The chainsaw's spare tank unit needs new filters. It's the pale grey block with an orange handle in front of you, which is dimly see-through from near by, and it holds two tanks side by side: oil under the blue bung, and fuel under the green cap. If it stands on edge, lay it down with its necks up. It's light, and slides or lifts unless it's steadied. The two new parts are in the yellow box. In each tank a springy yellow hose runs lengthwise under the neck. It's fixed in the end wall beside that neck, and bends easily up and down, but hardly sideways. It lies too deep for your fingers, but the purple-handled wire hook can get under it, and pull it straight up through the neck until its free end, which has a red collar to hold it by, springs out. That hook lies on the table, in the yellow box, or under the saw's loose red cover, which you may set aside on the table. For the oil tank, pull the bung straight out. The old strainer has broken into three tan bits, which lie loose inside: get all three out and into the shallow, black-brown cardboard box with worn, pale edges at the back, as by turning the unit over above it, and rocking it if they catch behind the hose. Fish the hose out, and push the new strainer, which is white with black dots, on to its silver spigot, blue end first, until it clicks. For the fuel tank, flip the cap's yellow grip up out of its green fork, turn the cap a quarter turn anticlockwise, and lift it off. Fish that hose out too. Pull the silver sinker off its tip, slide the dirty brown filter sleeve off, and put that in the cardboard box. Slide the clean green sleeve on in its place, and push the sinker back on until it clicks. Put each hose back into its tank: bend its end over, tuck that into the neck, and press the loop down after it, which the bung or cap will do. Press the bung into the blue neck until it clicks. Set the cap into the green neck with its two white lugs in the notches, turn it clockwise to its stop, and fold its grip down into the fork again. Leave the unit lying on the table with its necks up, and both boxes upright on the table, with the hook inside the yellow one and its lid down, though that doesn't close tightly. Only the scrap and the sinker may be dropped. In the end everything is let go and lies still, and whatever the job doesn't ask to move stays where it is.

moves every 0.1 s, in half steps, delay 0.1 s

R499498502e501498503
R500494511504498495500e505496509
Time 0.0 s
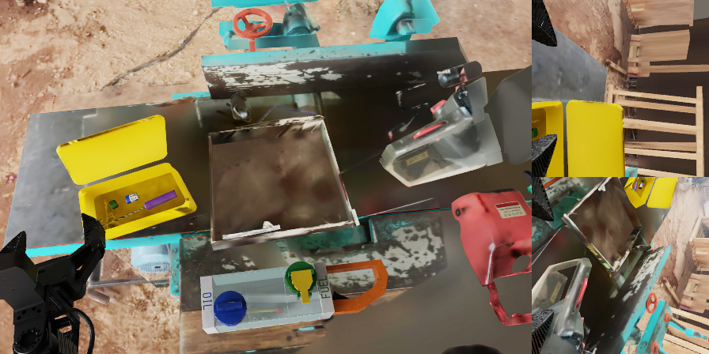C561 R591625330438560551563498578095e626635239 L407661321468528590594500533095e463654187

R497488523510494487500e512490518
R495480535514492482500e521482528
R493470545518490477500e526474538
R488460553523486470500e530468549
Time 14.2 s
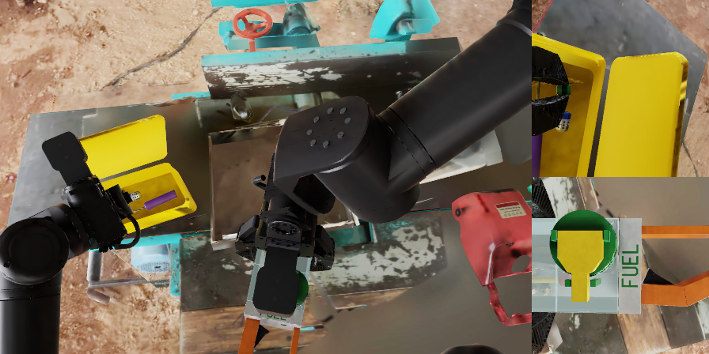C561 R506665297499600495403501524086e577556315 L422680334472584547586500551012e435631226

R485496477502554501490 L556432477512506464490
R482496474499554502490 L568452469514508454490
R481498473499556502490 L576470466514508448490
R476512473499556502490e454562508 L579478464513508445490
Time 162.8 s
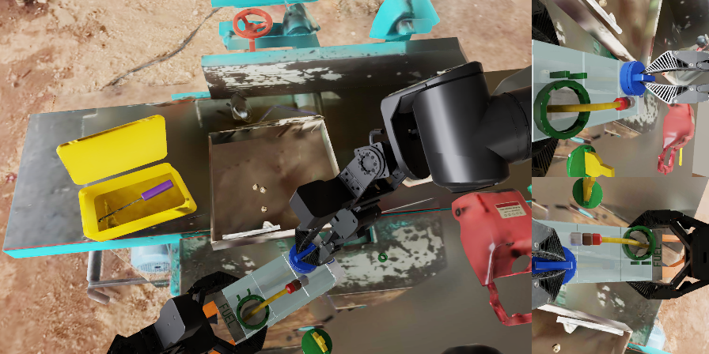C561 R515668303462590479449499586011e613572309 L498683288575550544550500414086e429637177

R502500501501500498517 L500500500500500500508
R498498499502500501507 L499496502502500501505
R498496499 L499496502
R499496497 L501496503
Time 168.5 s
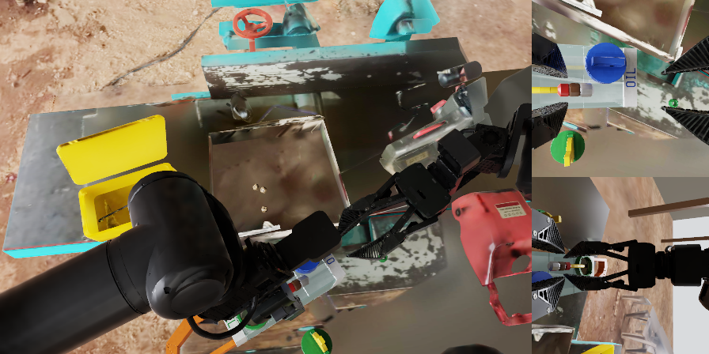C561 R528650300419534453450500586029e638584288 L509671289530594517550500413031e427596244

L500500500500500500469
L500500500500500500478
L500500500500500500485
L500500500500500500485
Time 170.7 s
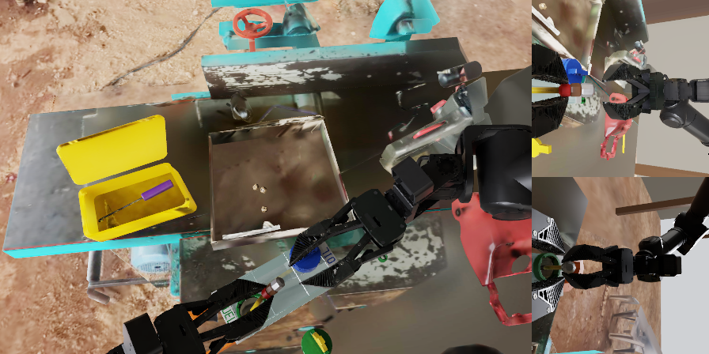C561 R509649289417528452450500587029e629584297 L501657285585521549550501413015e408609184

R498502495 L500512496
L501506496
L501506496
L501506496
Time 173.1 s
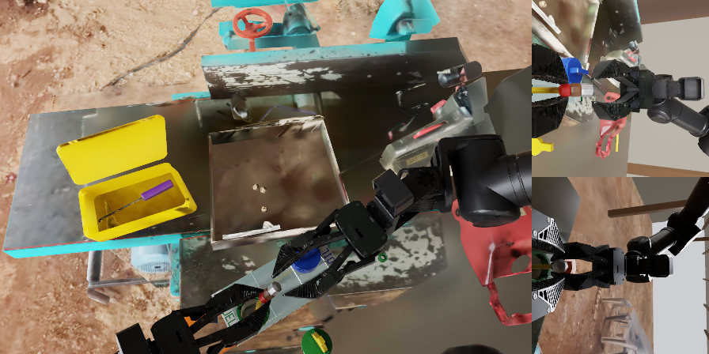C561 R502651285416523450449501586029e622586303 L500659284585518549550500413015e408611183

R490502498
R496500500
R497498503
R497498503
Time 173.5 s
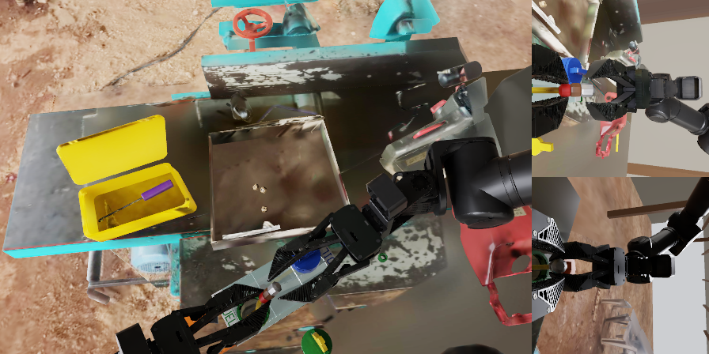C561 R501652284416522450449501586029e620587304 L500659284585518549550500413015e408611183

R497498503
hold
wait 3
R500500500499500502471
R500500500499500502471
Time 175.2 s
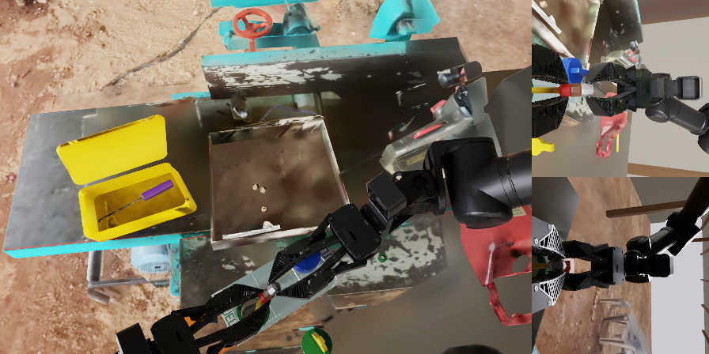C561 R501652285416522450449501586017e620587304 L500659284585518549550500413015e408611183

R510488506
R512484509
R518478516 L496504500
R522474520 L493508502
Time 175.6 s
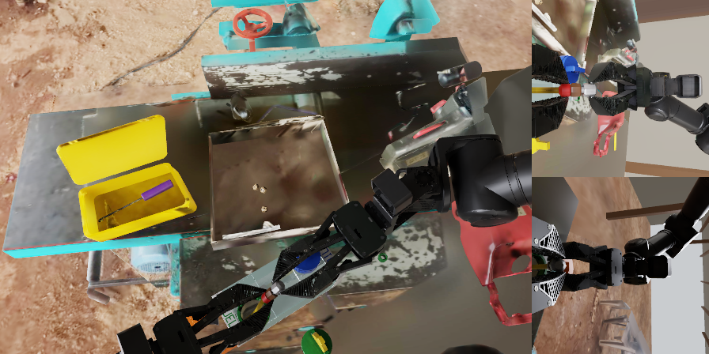C561 R503650285417522449448501585017e623586302 L501658284586517549550500413015e409611184

R548480504511502483490 L495504502
R572486488522502466490 L495504502
R575512485527502465490 L497502503
R567548488528502468490 L497502503
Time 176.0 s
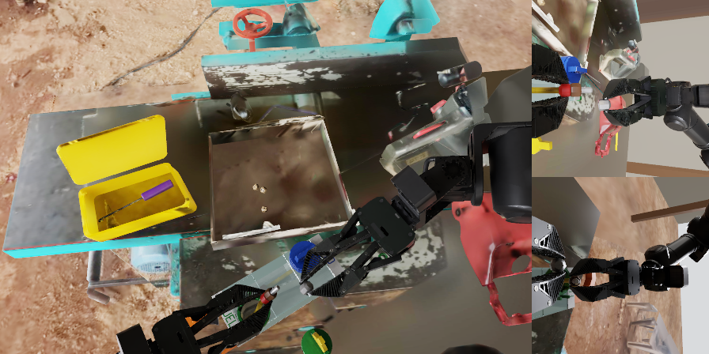C561 R513650284422538451448504585017e634583292 L501658283585517549550500413015e408611183

R568580482525502465490 L497502503
R567584477523502464490 L497502503
R569588473521502463490 L497502503
R568590471520500465490 L497502503
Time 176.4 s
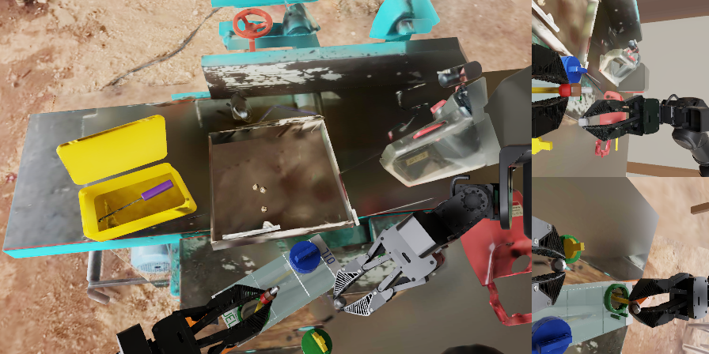C561 R529667282437569464450500587017e643584279 L501658283585517549550500413015e408611183

R549582474512500475490 L497502503
R531574476507500483490
R517558483502498490490
R508540486
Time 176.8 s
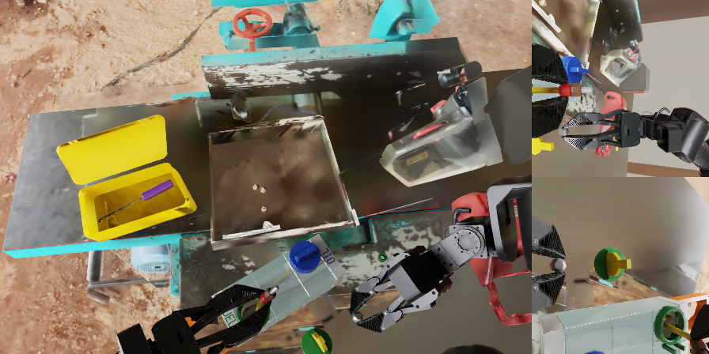C561 R538683279449582472451499587017e642585280 L500659284585518549550500413015e408611183

R502526494
R502518494
R502508494
R502504494
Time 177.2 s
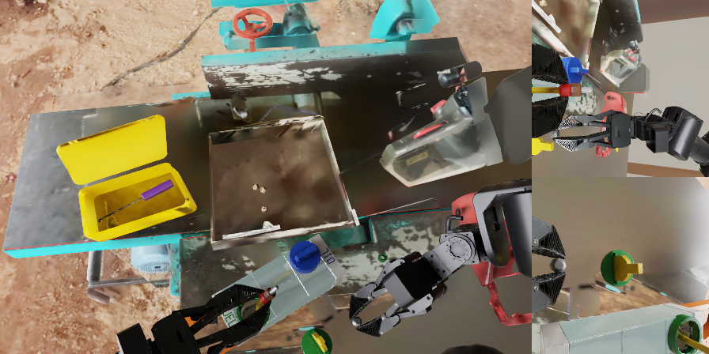C561 R538688278450582471450500587017e640585284 L500659284585518549550500413015e408611183

hold
hold
R501500498500500500514
R501500498500500500514
R501500498500500500512
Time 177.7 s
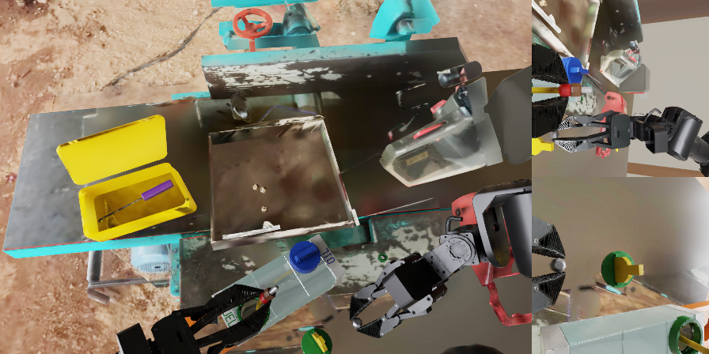C561 R538688278451582471450500587018e640585284 L500659284585518549550500413015e408611183

R501500498500500500505
hold
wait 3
R500482500
R500464500
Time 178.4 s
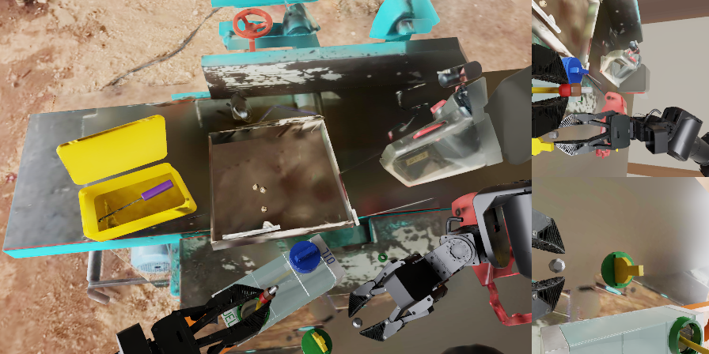C561 R539688277451582471450501587029e640585283 L500659284585518549550500413015e408611183

R486430507494500515500
R480406513487500527500
R477398525483504536500
R475396531479504541500
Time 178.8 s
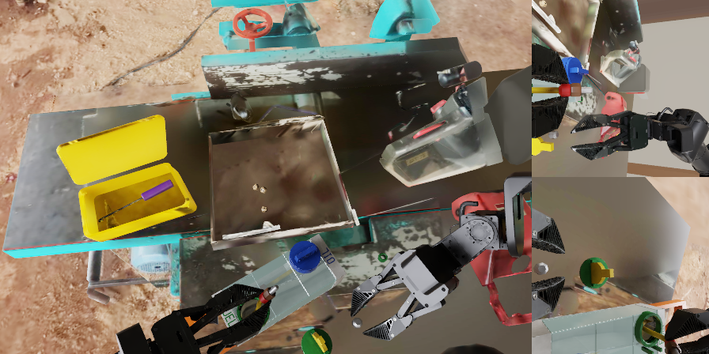C561 R536673276442572463448502585029e645585274 L500659284585518549550500413015e408611183

R475400531477504542500
R475402531479504541500
R451432537479502537500
R424458545480502535500
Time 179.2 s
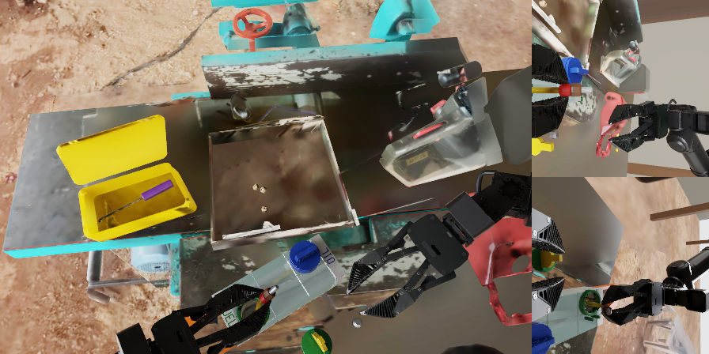C561 R531654280424547455449501586029e647586269 L500659284585518549550500413015e408611183

R408494543485498526500
R402516536487496521500
R422532501493492508500
R441542470496494499500
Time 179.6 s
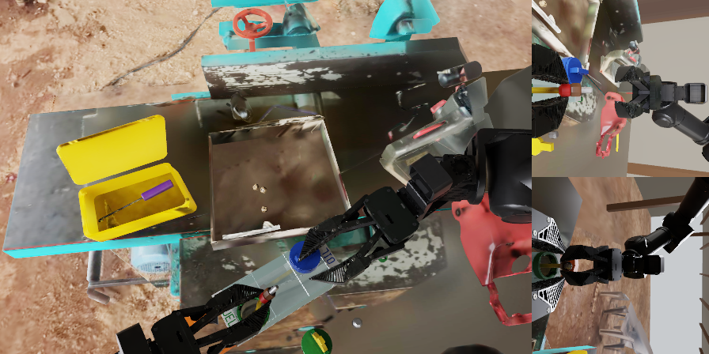C561 R511648290415522453451499587029e629583298 L500659284585518549550500413015e408611183

R469520475
R492506488
hold
hold
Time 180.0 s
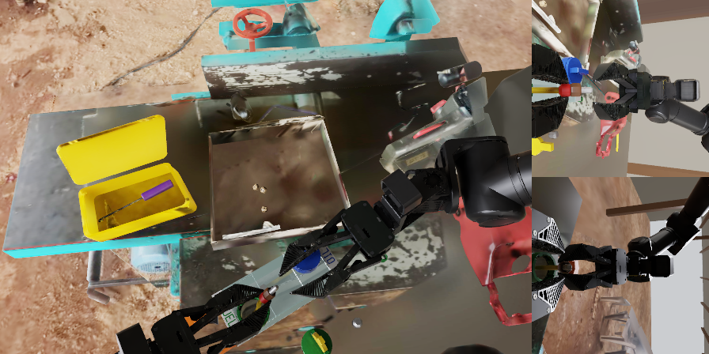C561 R505652286416521451450501587029e620584304 L500659284585518549550500413015e408611183

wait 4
R494502498
R491504496
R486506492501498498500
R482508491
R480508490
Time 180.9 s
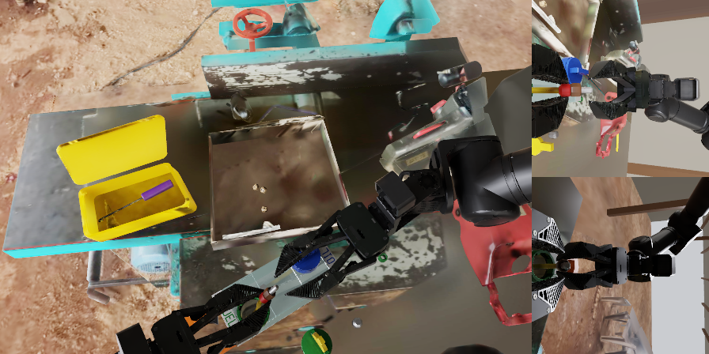C561 R503653286416522451450500586029e619584306 L500659284585518549550500413015e408611183

R481510488
R485508490
R488506491
R495504496
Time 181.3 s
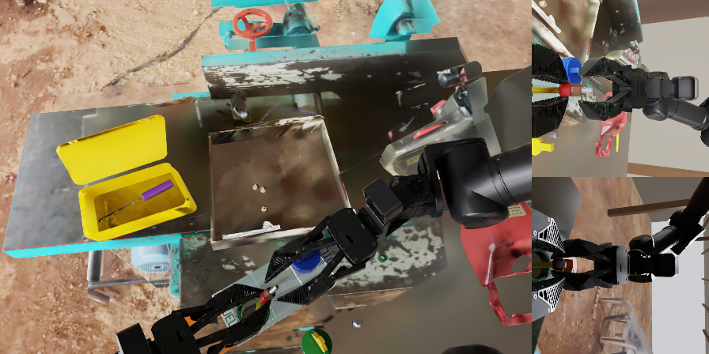C561 R500654284416522450449500586029e615585308 L500659284585518549550500413015e408611183

hold
hold
hold
hold
R500500500500500500470
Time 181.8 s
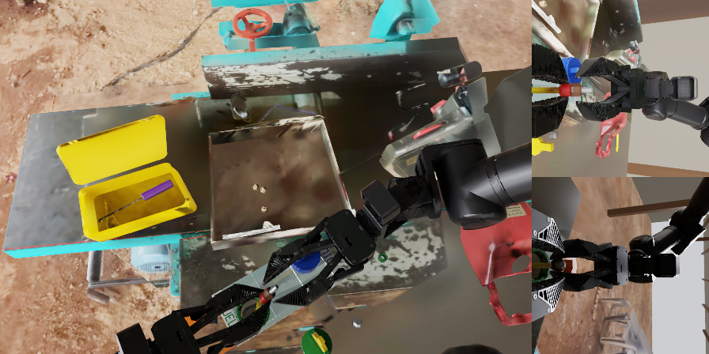C561 R499655284416522450449500586029e615585308 L500659284585518549550500413015e408611183

R500500500500500500470
R500500500500500500480
R500500500500500500485
R500500500500500500485
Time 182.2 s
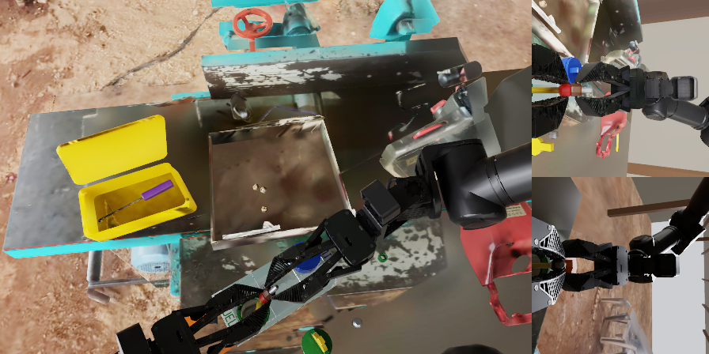C561 R499655284416522450449500586016e615585308 L500659284585518549550500413015e408611183

R500500500500500500485
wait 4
R501498503
R503494503
R508488507
R512484509
R515480510
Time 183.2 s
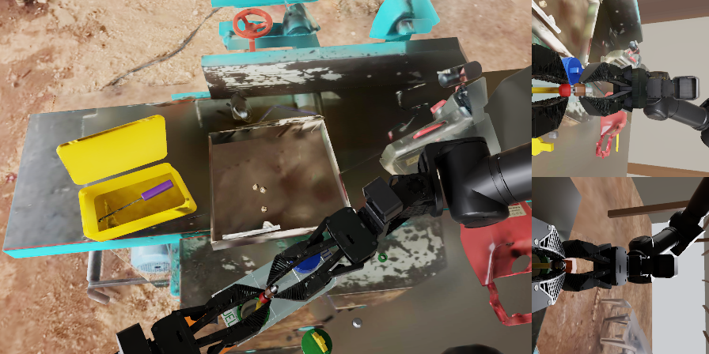C561 R500653284416522450449500586016e616585307 L500659284585518549550500413015e408611184

R519478512
R523472522501502498490
R525468534502504494490
R517478576507518483490
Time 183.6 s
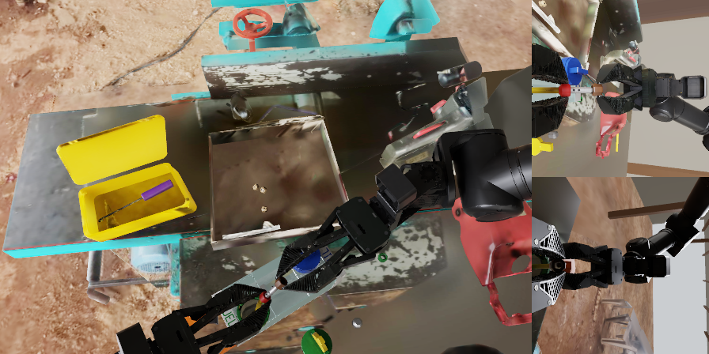C561 R504649287417524450449501586016e622582304 L500659284585518549550500413015e408611184

R509486609510528474490
R505508618513528473490
R502528615513526473490
R504552609511526472490
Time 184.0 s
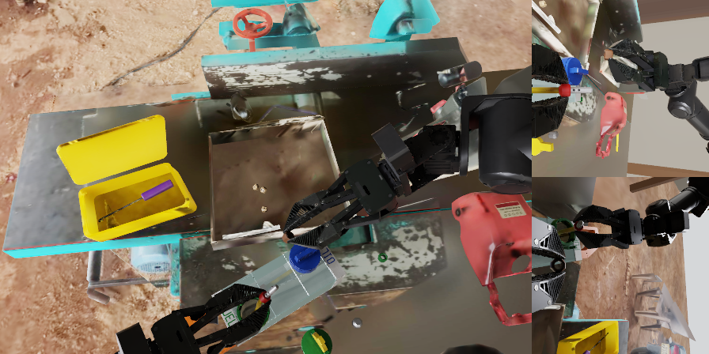C561 R507651307416543467465504594016e628578299 L500659284585518549550500413015e408611184

R504554605511524472490
R504558603509524471490
R502558604509524471490
R502564582508518475490
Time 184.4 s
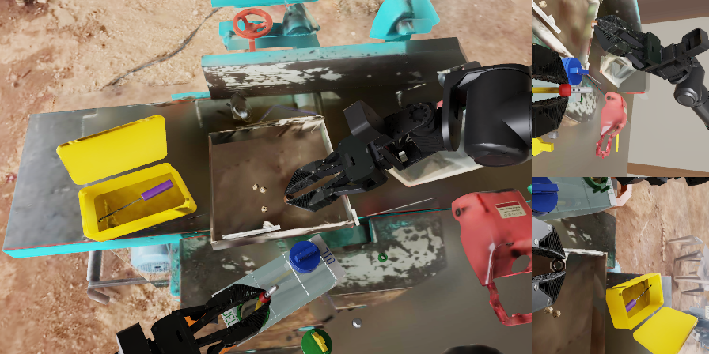C561 R509664330423562487485503599016e621575304 L500659284585518549550500413015e408611184

R501568563506514481490
R503568531503508488490
R502566507
R501554496
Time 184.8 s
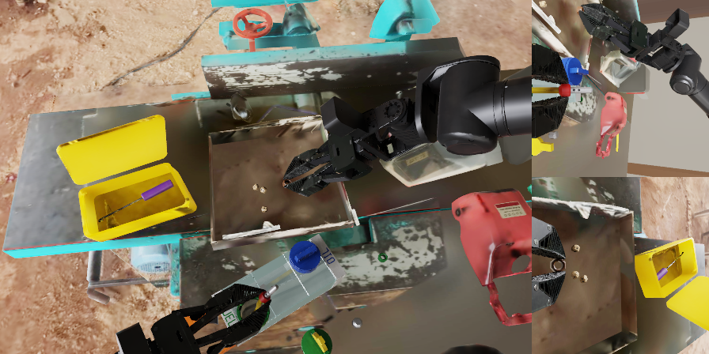C561 R509676342429570496494500600016e612575310 L500659284585518549550500413015e408611184

R502544494
R501522496
R501508498
hold
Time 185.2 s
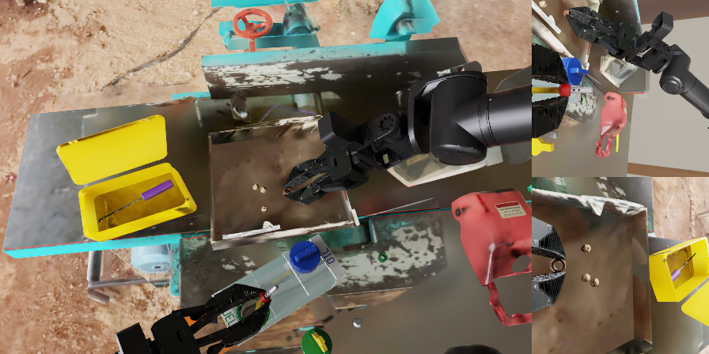C561 R509683341430571496494500600016e610578311 L500659284585518549550500413015e408611184

hold
hold
R499500497500500500517
R499500497500500500517
R499500497500500500514
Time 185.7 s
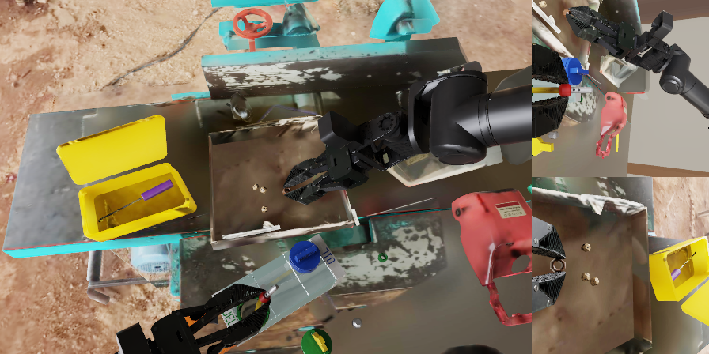C561 R509683341430571496494500600017e610578311 L500659284585518549550500413015e408611184

R501500498500500500506
hold
hold
hold
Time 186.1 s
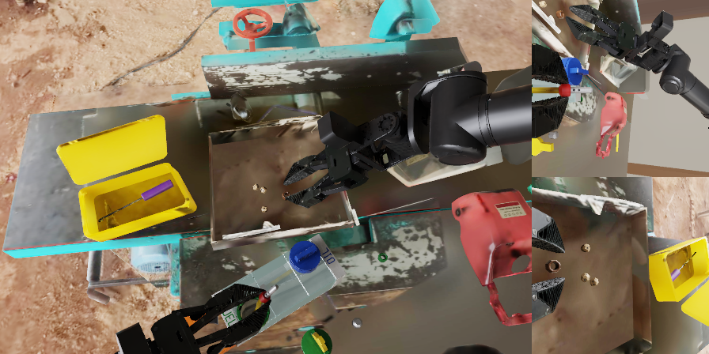C561 R509683341430571496494500600031e610578311 L500659284585518549550500413015e408611184

R500480500
R500458500
R516434491
R535422482501498503500
R568448465502496501500
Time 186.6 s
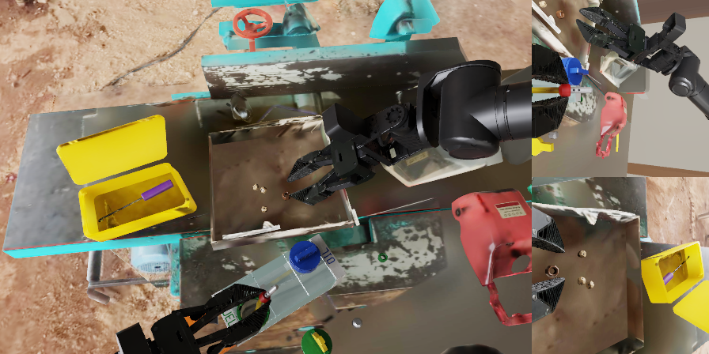C561 R512675339430572495493500600031e616575307 L500659284585518549550500413015e408611184

R592476453503496499500
R604492444499498497500
R599488445
R597490446500498500500
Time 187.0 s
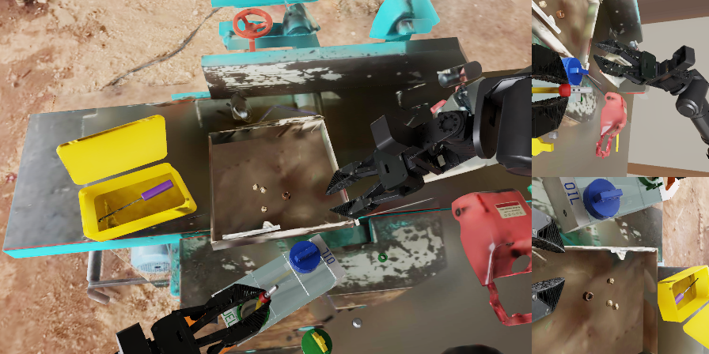C561 R531671328433574492488500599031e635580290 L500659284585518549550500413015e408611184

R596496443501494498500
R594514447503486493500
R598536444503478486500
R579538454501480486500
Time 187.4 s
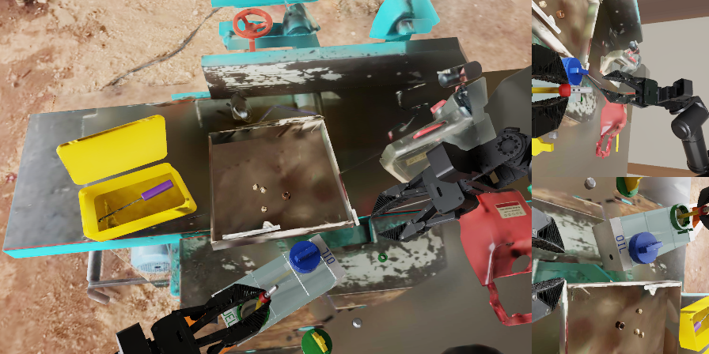C561 R551673316438578487477499597031e647592267 L500659284585518549550500413015e408611184

R562534462501484487500
R533520481500492494500
R513508494
hold
